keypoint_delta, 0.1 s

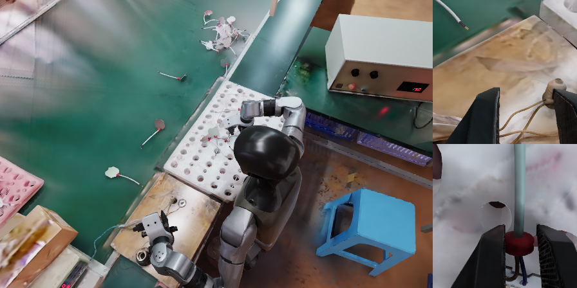R 109 942 619, -6 100 -1, -15 0 99, 12. L -190 835 243, -27 45 85, 93 -10 34, 23. Camera 983, 0 86 52, 100 0 0

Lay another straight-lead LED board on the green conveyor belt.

R500500500499500506501500494 L506498529533481511522486519
